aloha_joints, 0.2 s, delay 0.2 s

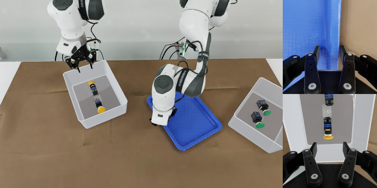R joints -26 -31 39 -138 21 112 -20, 395 -268 178, -1 0 -100, 37 -93 -1, 58. L joints -33 35 2 -86 4 115 -56, 615 115 20, -7 12 -99, 44 -89 -14, 43. Camera 1035 -26 874, -57 3 -82, 3 100 2
[-0.569, 0.613, 0.035, -1.496, 0.070, 2.016, -0.979, 0.50, -0.451, -0.534, 0.684, -2.416, 0.359, 1.960, -0.342, 0.66]

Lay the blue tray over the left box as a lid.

[-0.572, 0.636, 0.038, -1.460, 0.076, 1.999, -0.986, 0.04, -0.418, -0.583, 0.656, -2.435, 0.371, 1.946, -0.380, 0.66]
